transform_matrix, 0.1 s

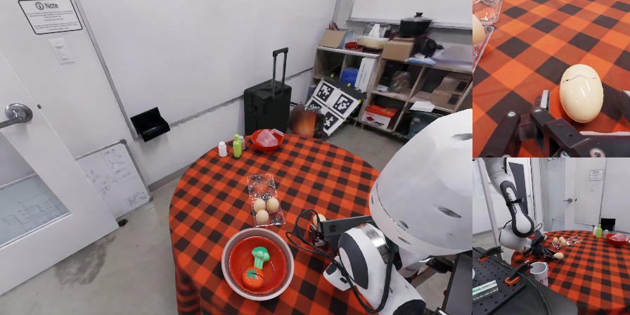R 489 -34 24, 68 -53 -50, -61 -79 1, 70. Camera 366 445 674, 59 -51 -63, -69 -73 -5
matrix: 0.396 -0.612 0.685 0.489 -0.299 -0.791 -0.535 -0.034 0.868 0.007 -0.496 0.024; gripper: 0.070

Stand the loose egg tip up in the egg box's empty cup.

matrix: 0.396 -0.615 0.682 0.489 -0.309 -0.789 -0.531 -0.033 0.865 0.000 -0.502 0.023
